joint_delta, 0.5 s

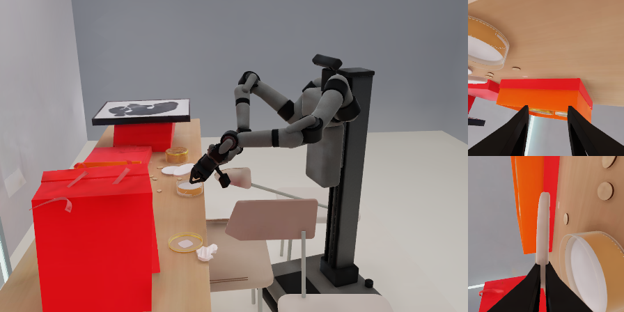R joints 50 166 69 -130 -86 -44 -64, 532 -126 93, 96 -12 -25, -25 3 -97, 4. L joints -58 30 -48 -72 -121 -44 19, 599 94 132, 44 -51 -74, 62 77 -16, 35. Camera 992 1643 804, -32 -88 -34, -94 34 0

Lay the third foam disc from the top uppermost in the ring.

R500502501474437516538499 L500500500500500500500501
